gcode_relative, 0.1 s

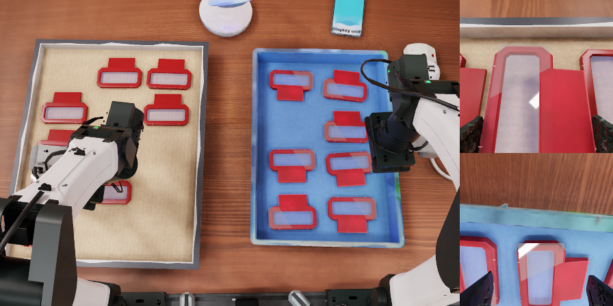R 290 -261 59, -2 2 -100, -100 -4 2, 64. L 242 337 74, 2 72 -69, 100 -5 -2, 70. Camera 35 22 888, 30 0 -95, -1 -100 -1

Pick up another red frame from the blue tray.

T1 G91 G1 X0.0 Y0.0 Z0.0 A0.0 B0.0 C0.0 S62.8
T2 G91 G1 X0.3 Y0.1 Z-0.5 A0.0 B-0.2 C0.0 S54.6
